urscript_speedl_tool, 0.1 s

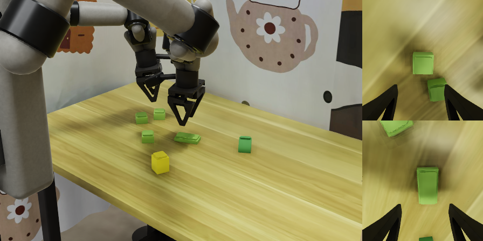R 13 616 1340, -1 100 -1, 35 1 94, 55. L -78 613 1489, 16 99 -2, 0 -2 -100, 55. Camera 685, 0 42 91, 100 0 0

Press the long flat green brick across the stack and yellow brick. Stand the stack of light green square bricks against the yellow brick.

speedl(in_tool([0.002, 0.012, 0.010, -0.02, -0.02, -0.02]), a=5) # right
rq_move(98) # right
speedl(in_tool([-0.005, -0.001, 0.022, 0.00, 0.00, 0.00]), a=5) # left
rq_move(96) # left
